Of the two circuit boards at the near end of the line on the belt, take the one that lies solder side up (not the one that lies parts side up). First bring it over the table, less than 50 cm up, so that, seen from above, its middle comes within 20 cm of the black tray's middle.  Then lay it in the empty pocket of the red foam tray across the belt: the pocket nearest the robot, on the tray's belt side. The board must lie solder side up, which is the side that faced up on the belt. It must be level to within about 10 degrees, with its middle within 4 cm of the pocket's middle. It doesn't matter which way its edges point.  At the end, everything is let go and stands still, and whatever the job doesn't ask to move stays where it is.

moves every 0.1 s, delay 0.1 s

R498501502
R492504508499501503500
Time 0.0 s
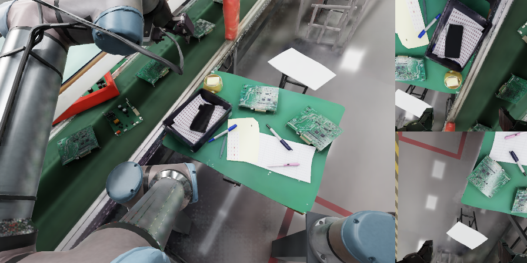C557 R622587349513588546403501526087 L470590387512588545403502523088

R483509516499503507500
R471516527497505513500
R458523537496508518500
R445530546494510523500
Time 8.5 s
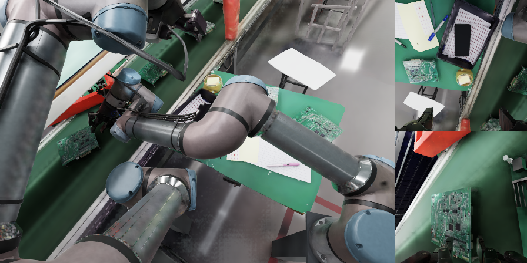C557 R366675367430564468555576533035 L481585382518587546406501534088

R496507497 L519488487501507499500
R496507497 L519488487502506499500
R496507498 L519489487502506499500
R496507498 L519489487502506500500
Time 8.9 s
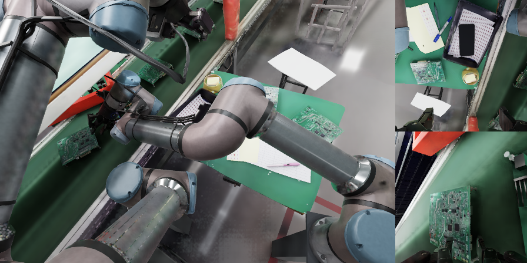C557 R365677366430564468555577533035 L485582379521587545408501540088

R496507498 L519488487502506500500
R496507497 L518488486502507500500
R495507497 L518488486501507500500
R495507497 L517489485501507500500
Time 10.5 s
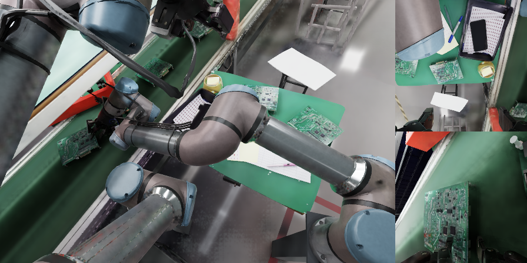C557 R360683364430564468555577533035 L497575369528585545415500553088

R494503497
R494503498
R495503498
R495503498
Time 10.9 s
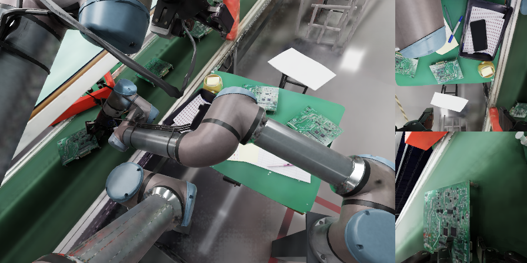C557 R359684363430564468555577533035 L497575369528585545415500553088

R495503498
R496502498
R496502498
R496502498
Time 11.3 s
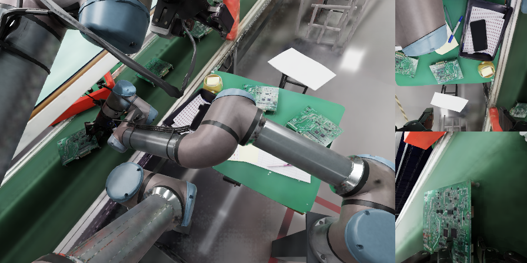C557 R358685362430564468555577533035 L497575369528585545415500553088

R497502498
R497502498
R497502499
R497502499
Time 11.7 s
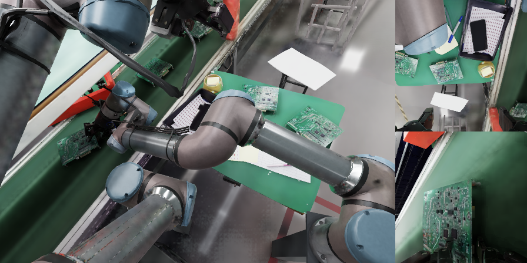C557 R357685362430564468555577533035 L497575369528585545415500553088

R497502499
R497502498
R497502498
R497503498
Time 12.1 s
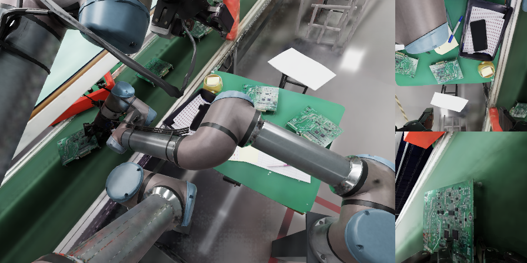C557 R356685362430564468555577533034 L497575369528585545415500553088

R498503499
R499503499
R499503499
R500503499
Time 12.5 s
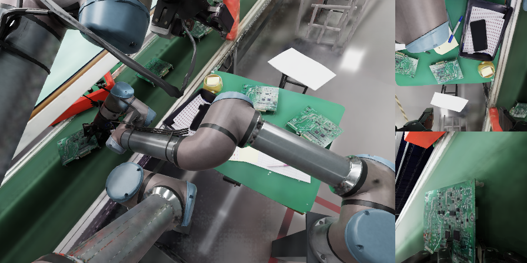C557 R356685361430564468555577533034 L497575369528585545415500553088

R500502499
R500502500
R500502500
R500502500
R501501499500499499465
R502499499500499499465
R502497499500499499465
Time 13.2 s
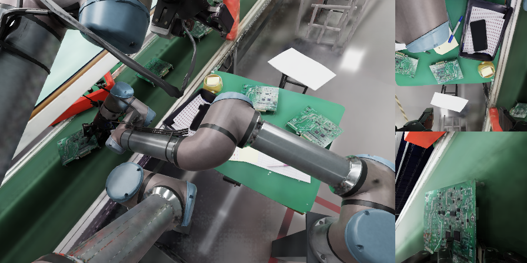C557 R356685361430564468555577533034 L497575369528585545415500553088

R502495499
R498478498497499505474
R494462496494500509474
R490448494492500513474
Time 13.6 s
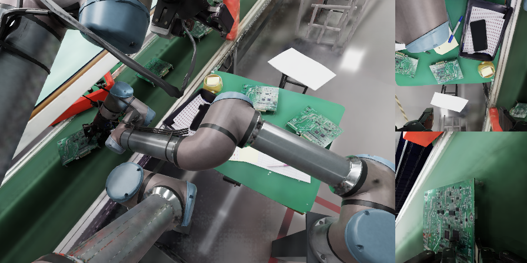C557 R356684361430563466554577533024 L497575369528585545415500553088

R486437493492500514476
R485433493493500514480
R485432492493500512484
R489448495495500509489
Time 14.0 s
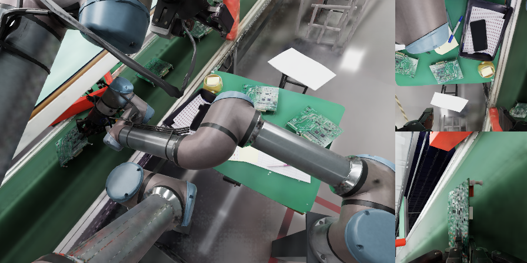C557 R352669359424553463545585527007 L497575369528585545415500553088

R493464497497500506493
R496479498498500503495
R498487499499500502495
R499492500500500501495
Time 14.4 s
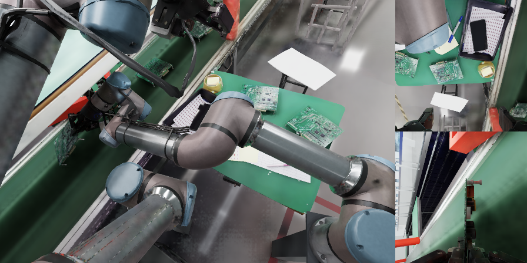C557 R350662358421548461542588524005 L497575369528585545415500553088

R500495500
R500496500
R500497500
R500497500
R500497500
R500498500
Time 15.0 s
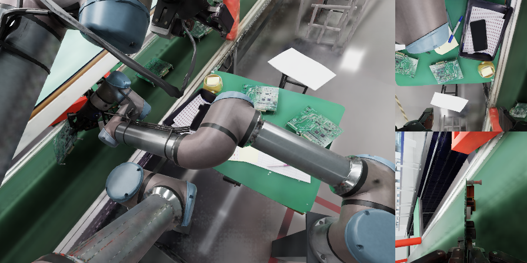C557 R350661358421548461541588524005 L497575369528585545415500553088

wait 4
R502501503
R508499510500501500495
R517496522500503501495
R530492537501505501495
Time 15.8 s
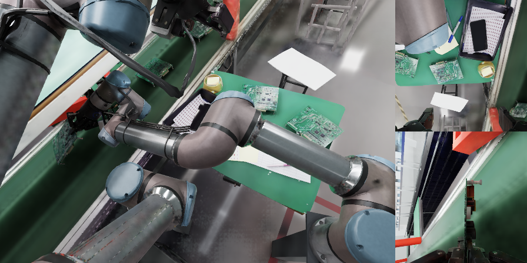C557 R351660359421548462541588525005 L497575369528585545415500553088

R543488551502507502495
R558485563503508502495
R574482573503510503495
R589480580504512503495
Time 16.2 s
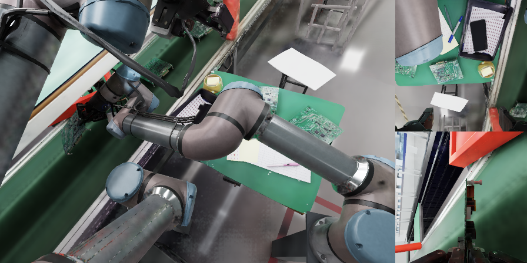C557 R362657371418547467541588524005 L497575369528585545415500553088

R605477583504514503495
R586482564503511503495
R597481563504512503495
R611481560504513503495
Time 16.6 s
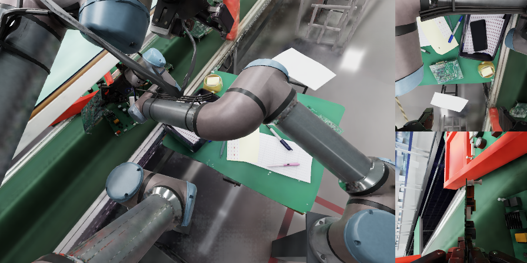C557 R384653390414546477541588522005 L497575369528585545415500553088

R590485546503510502495
R608483546504512502495
R623482541505513502495
R601485531504511501495
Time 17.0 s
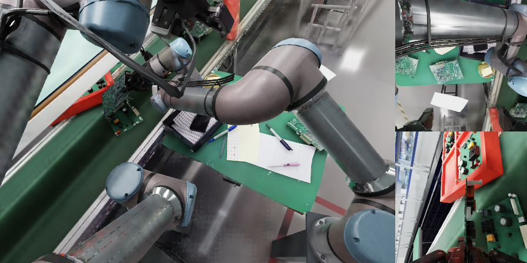C557 R408649402412545487542588521005 L497575369528585545415500553088

R618484528504512502495
R630484521505514502495
R606487514504511501495
R620486507504513501495
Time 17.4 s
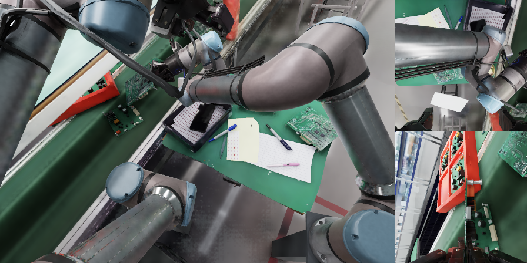C557 R437645409410544498543588520005 L497575369528585545415500553088

R629487498505513501495
R604490496504511501495
R614490488505512501495
R618491479505513501495
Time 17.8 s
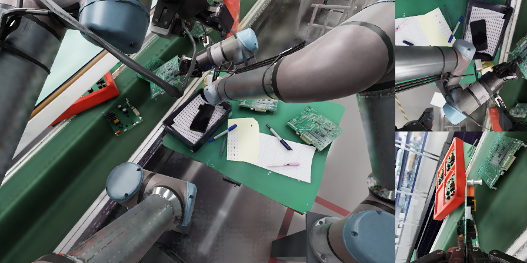C557 R464642409410543508544588519005 L497575369528585545415500553088

R626491470505514501495
R600493474504511501495
R598495468504511500495
R592496463504511500495
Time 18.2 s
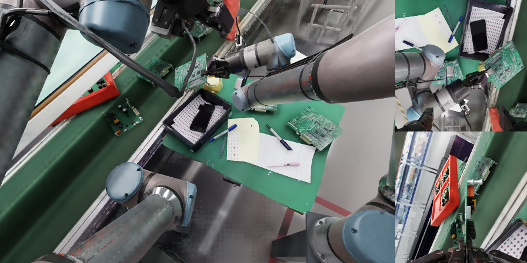C557 R491639403411542519545588517005 L497575369528585545415500553088

R591496458504511500495
R586497456504510500495
R575498458503509500495
R561499464503508500495
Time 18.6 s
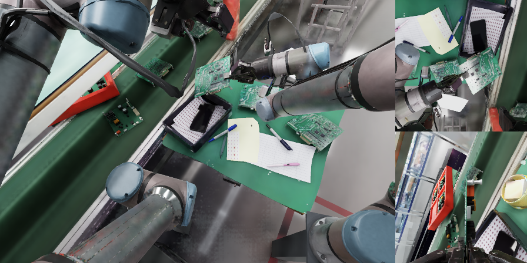C557 R513638394413541528547587516005 L497575369528585545415500553088

R543499472502506500495
R528500482501504500495
R516500490
R508500495
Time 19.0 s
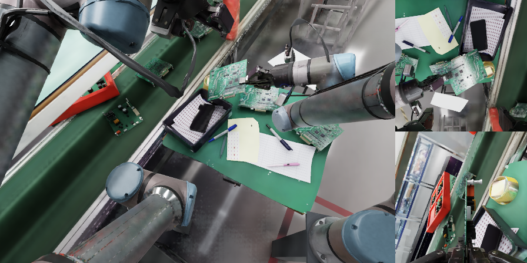C557 R522638388415541533547587515005 L497575369528585545415500553088

R504500498
R502500499
hold
hold
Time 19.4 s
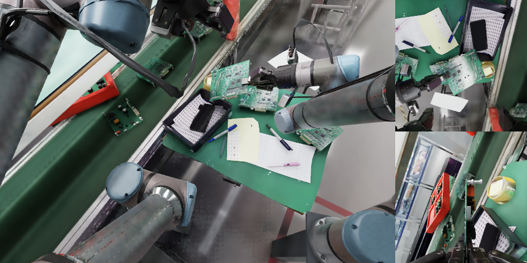C557 R523638387415541533547587515005 L497575369528585545415500553088

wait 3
L505499504500501499500
L519495513500502495500
L540489526500506490500
L567483543500509484500
L594478557499514478500
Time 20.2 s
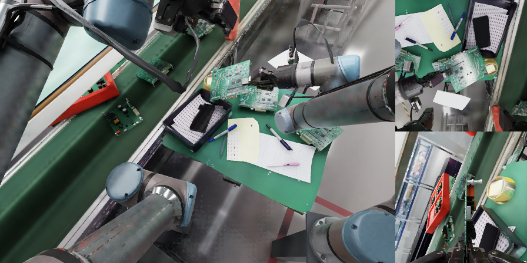C557 R524638387415541533547587515005 L503573373534583544417504556088

L620475567499518473500
L599480554499515477500
L614482557498518474500
L627486556497522472500
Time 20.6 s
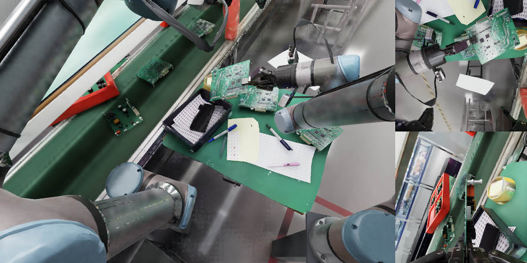C557 R523638387415541533547587515005 L528568388555575538427521566088

L604490544498518477500
L618495543497522474500
L627503537496525472500
L602505528496521477500
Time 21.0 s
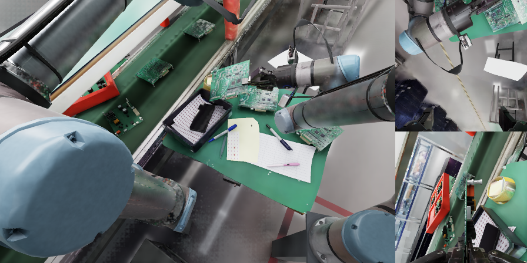C557 R523638387415541533547587515005 L556565399575561525446536576088

L610513522495524475500
L610523513495527474500
L612533504494530473500
L607543495494532473500
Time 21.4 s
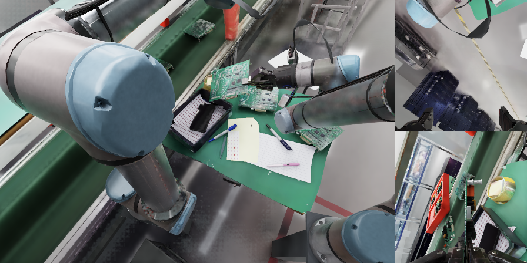C557 R523638387415541533547587515005 L583568405590544505472548583088

L594550485494532475500
L576552480494529478500
L557549478495525482500
L539539481496518487500
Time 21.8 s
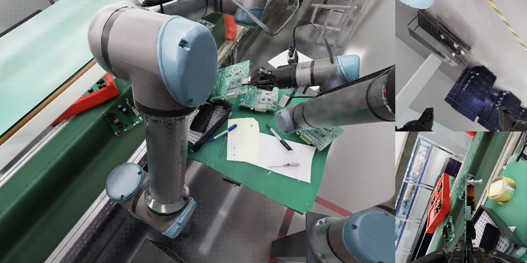C557 R523638387415541533547587515005 L605579402595524480504554584088

L524527486498512492500
L513517492499507495500
L507510496499504498500
L504506498
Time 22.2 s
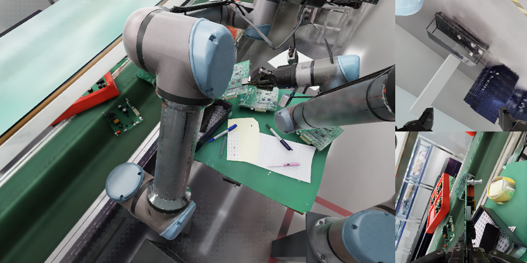C557 R523638387415541533547587515005 L610585399594517470516555582088

L502504499
L501503500
L501502500
hold
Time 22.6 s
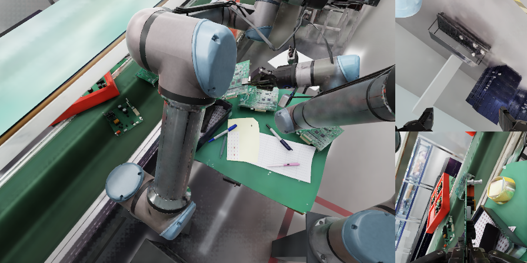C557 R523638387415541533547587515005 L611586399594517469517556581088

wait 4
L499499502
L497497507497501498500
L494494515494503495500
L489493524490506493500
L481493532486510490500
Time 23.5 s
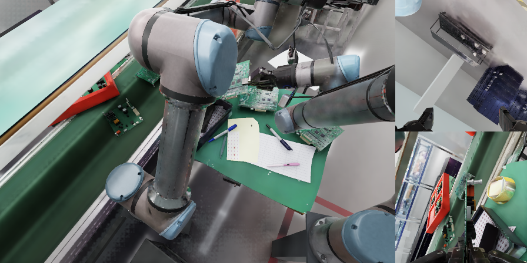C557 R523638387415541533547587515005 L610586401594514468519558579088

L470495539483514489500
L456501543481518489500
L441510545480523490500
L425521545480526492500
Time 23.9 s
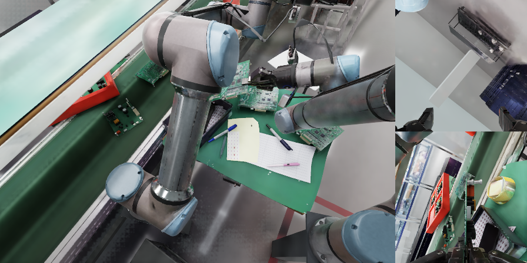C557 R523638387415541533547587515005 L603584410590500455534566567088

L409535542481530495500
L394549538483532498500
L382563532485534501500
L406553522490526502500
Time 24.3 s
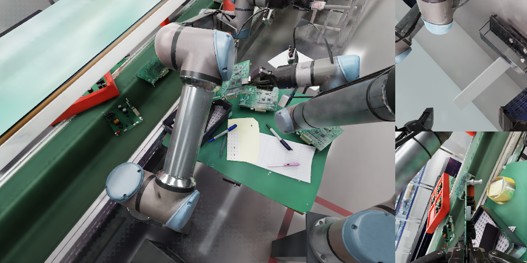C557 R523638387415541533547587515005 L581592420576487436551573545088

L401561518492526505500
L398568514494526507500
L392575511496527509500
L414561508498521508500
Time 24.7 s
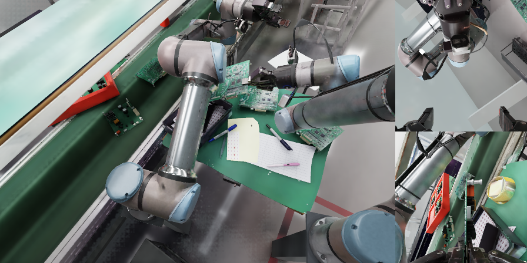C557 R523638387415541533547587515005 L557607424560484422556578528088

L416562506499520509500
L423559504500518509500
L430555503500516509500
L444545502501512507500
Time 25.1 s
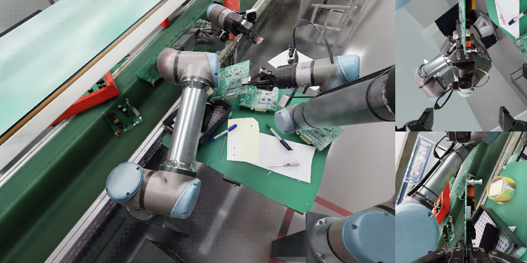C557 R523638387415541533547587515005 L537622425547488413554582518088

L462531501501508505500
L477519500501505503500
L488510500500502502500
L494505500
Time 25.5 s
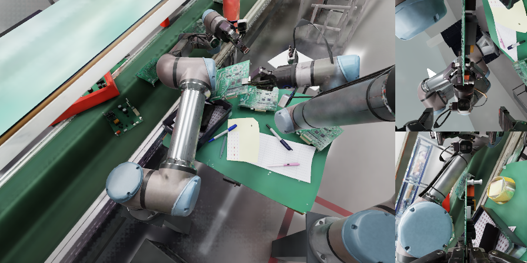C557 R523638387415541533547587515005 L529629425542490410552584514088

L497503500
L498502500
hold
hold
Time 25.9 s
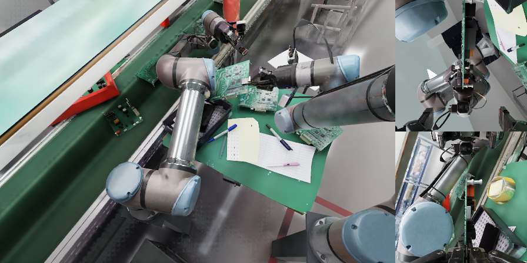C557 R523638387415541533547587515005 L528630425542490410551585514088

hold
hold
hold
hold
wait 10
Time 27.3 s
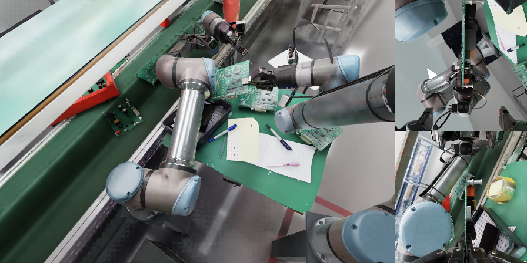C557 R523638387415541533547587515005 L528630425542490410551585514088

R502498513
R508490541500500499495
R516482567
R519480573499500498495
R516484559
R512489539
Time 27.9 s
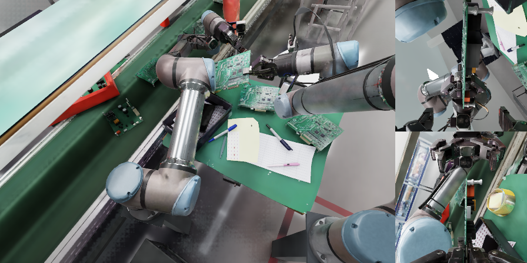C557 R527634402415542533548586515005 L528630425542490410551585514088

R507494522
R504498511
R502500505
R501501502
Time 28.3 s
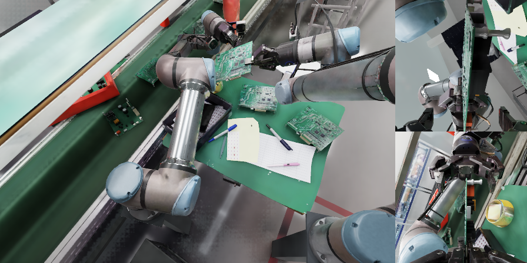C557 R528632407416542533549586515005 L528630425542490410551585514088

hold
hold
hold
hold
L500500500500500500460
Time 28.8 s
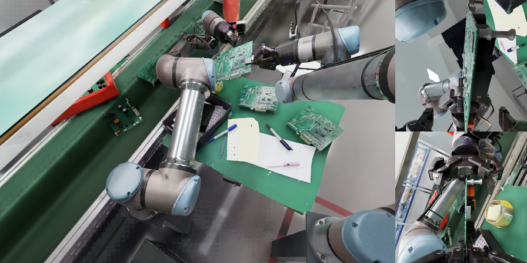C557 R528633407416542533549586515005 L528630425542490410551585514088

L500500500500500500460
L500500500500500500460
hold
L500500500500500500460
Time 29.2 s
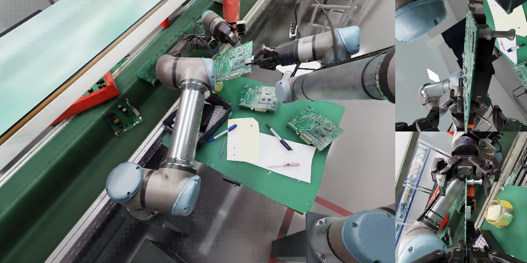C557 R528633407416542533549586515005 L528630425542490410551585514060

L500500500500500500460
L500500500500500500460
L500500500500500500460
L500500500500500500464
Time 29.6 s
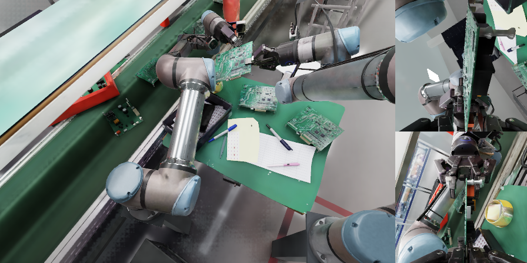C557 R528633407416542533549586515005 L528630425542490410551585514022

L500500500500500500478
L500500500500500500491
L500500500500500500492
R500499501500500500540 L500500500500500500495
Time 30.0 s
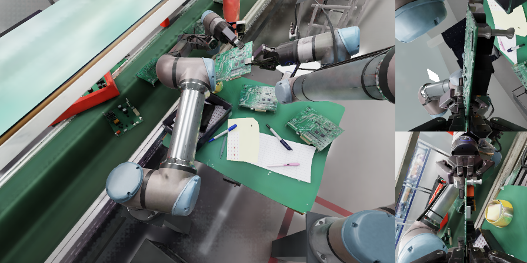C557 R528633407416542533549586515005 L528630425542490410551585514005

R500499501500500500540 L500500500500500500495
R500499501500500500540 L500500500500500500495
R500499500500500500540
R500500500500500500540
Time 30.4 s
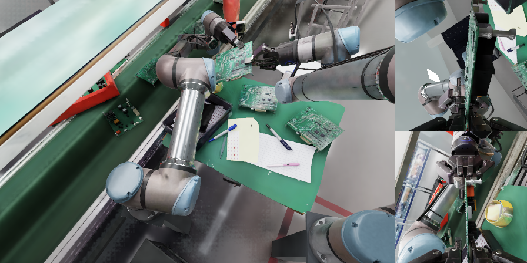C557 R528633407416542533549586515026 L528630425542490410551585514005

R500500500500500500540
R500500500500500500540
R500500500500500500540
R500500500500500500539
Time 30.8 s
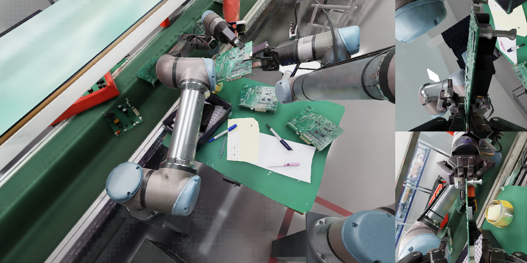C557 R528632407416542533549586515060 L528630425542490410551585514005

R500500500500500500527
R500500500500500500514
R500500500500500500505
hold
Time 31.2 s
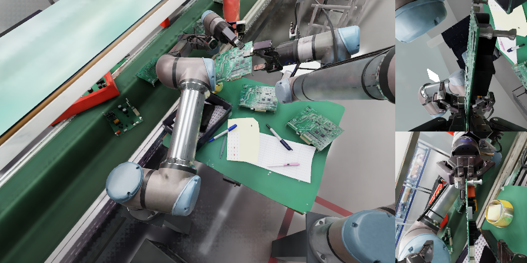C557 R528632407416542533549586515087 L528630425542490410551585514005

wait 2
L496500505500498501495
L484500518500492505495
L465501539498483510495
L439501563496472516495
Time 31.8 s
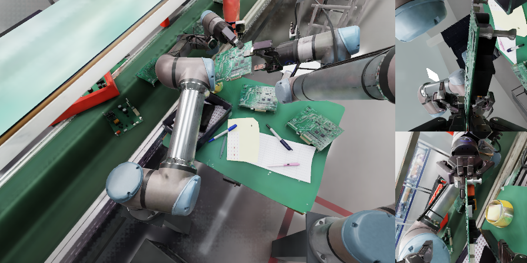C557 R528632407416542533549586515087 L526630428545490411549586516005

L410499586493461521495
L422499573494466518495
L397498585490459520495
L420498563492469514495
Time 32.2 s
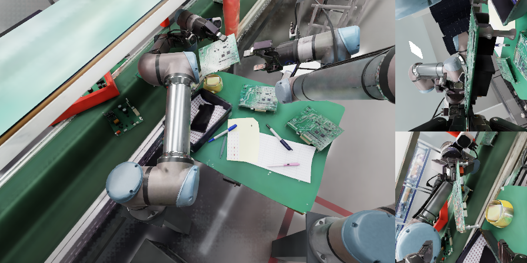C557 R528632407416542533549586515087 L507630446569495428529593522005

L389497576488459516495
L412497558490468512495
L375496571485458514495
L401496553488467510495
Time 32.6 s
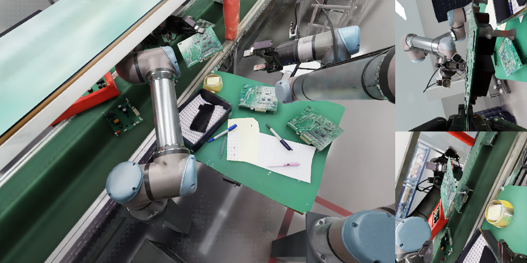C557 R528632407416542533549586515087 L484630462588500452511597520005

L362494562483457511495
L390494546487466507495
L353492550482456507495
L384493536487466504495
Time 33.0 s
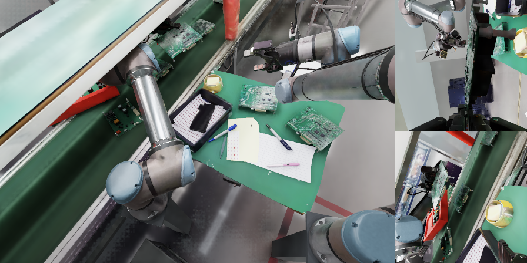C557 R528632407416542533549586515087 L455629475598503482498600509005

L350490536483458503495
L383492525487468501495
L354489522484461500495
L387491514488470499495
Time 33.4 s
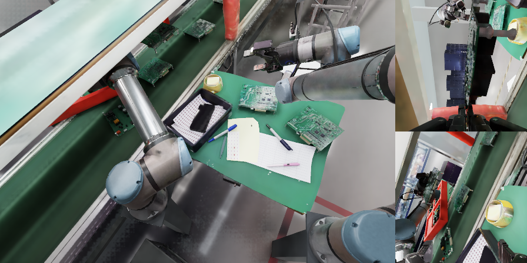C557 R528632407416542533549586515087 L423628483599505512496600495005

L366489508486465497495
L398491503490474497495
L386489498490471496495
L390489494490473496495
